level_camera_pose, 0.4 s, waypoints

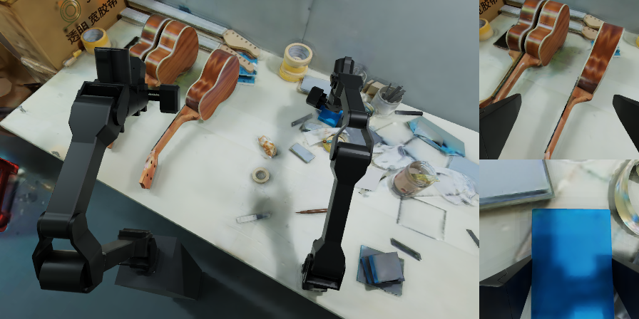R 347 812 634, 19 93 32, 86 -1 -50, 64. L -214 540 478, 5 63 77, 100 1 -8, 86. Camera 828, 2 88 47, 100 -2 0
R587703408519593532586499450064 L446635370505563577600501492086

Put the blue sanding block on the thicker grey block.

R587696408519593532586500450050
